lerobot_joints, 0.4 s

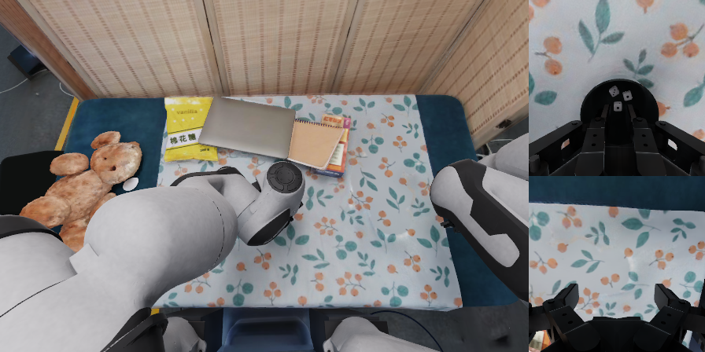R joints -15 -22 -15 -155 -8 134 19, 335 -436 202, 0 1 -100, -100 -5 0, 85. L joints -27 10 -13 -147 5 157 -116, 340 -45 60, 0 0 -100, 44 -90 0, 19. Camera 144 -13 896, 36 1 -93, 0 -100 -2
{"right_j1.pos": -14.7, "right_j2.pos": -22.4, "right_j3.pos": -15.2, "right_j4.pos": -155.5, "right_j5.pos": -7.7, "right_j6.pos": 133.6, "right_j7.pos": 18.9, "right_grip.pos": 99, "left_j1.pos": -26.8, "left_j2.pos": 10.3, "left_j3.pos": -13.3, "left_j4.pos": -146.9, "left_j5.pos": 5.5, "left_j6.pos": 156.8, "left_j7.pos": -115.7, "left_grip.pos": 22}

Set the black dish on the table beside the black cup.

{"right_j1.pos": -14.7, "right_j2.pos": -22.4, "right_j3.pos": -15.2, "right_j4.pos": -155.5, "right_j5.pos": -7.7, "right_j6.pos": 133.6, "right_j7.pos": 18.9, "right_grip.pos": 100, "left_j1.pos": -26.7, "left_j2.pos": 6.1, "left_j3.pos": -13.8, "left_j4.pos": -146.6, "left_j5.pos": 3.3, "left_j6.pos": 152.3, "left_j7.pos": -114.1, "left_grip.pos": 29}
